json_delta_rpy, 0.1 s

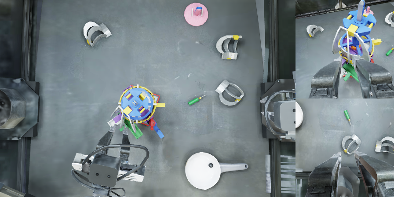R 5 -274 233, 3 39 -92, 99 12 9, 22. L -50 72 222, 86 -16 -48, -19 -98 -1, 14. Camera -4 6 721, 6 0 -100, 0 -100 0

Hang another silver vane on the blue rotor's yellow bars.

{"right": {"position": {"x": 1.3, "y": 2.0, "z": -3.9}, "rotation": {"roll": -2.2, "pitch": -2.1, "yaw": 4.9}}, "left": {"position": {"x": -2.9, "y": 6.9, "z": 3.8}, "rotation": {"roll": 2.0, "pitch": 1.3, "yaw": -1.4}, "grip": 0.24}}
